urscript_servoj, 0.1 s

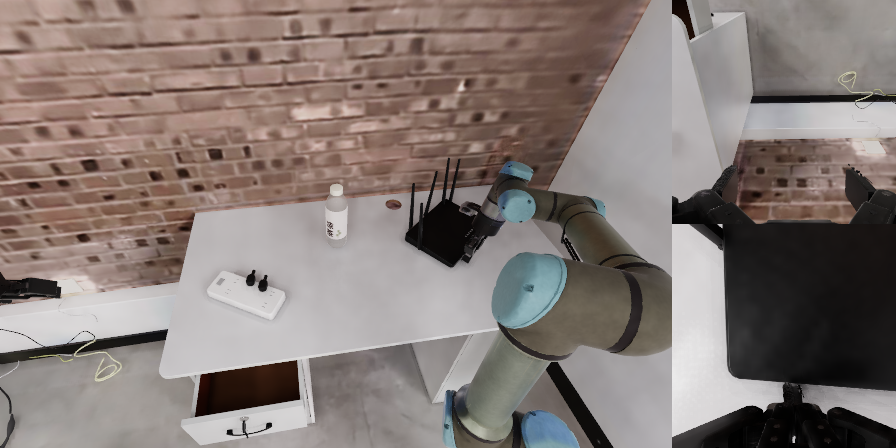R joints 62 -83 99 -95 -81 115, 502 -537 16, -10 23 -97, 59 -77 -24, 1. L joints 71 -126 111 -103 -82 -15, 376 529 241, 48 -2 -88, 2 100 -1, 88. Camera -117 -16 817, 72 -12 -69, -16 -99 0
servoj([1.0908, -1.4484, 1.7251, -1.6544, -1.4113, 2.0121]) # right
rq_move(253) # right
servoj([1.2471, -2.2069, 1.9370, -1.7983, -1.4377, -0.2550]) # left
rq_move(0) # left

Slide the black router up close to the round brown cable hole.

servoj([1.0754, -1.3771, 1.6402, -1.5327, -1.3669, 1.9908]) # right
rq_move(255) # right
